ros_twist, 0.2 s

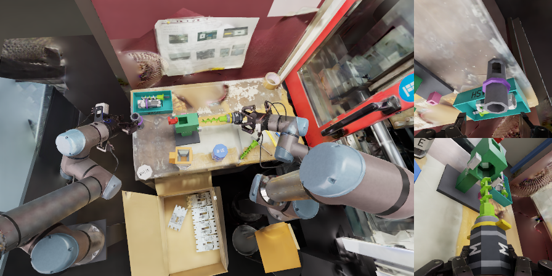R 442 -295 118, 50 66 -56, 75 0 67, 51. L 481 212 146, 55 -43 -71, 55 83 -7, 70. Camera 63 10 982, 32 -15 -94, -17 -98 10

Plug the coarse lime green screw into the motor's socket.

right_twist: {linear: {x: 0.000, y: 0.000, z: 0.000}, angular: {x: 0.00, y: 0.00, z: 0.00}}
right_gripper: {position: 0.010}
left_twist: {linear: {x: 0.004, y: -0.002, z: -0.006}, angular: {x: 0.00, y: 0.00, z: 0.00}}
left_gripper: {position: 0.070}
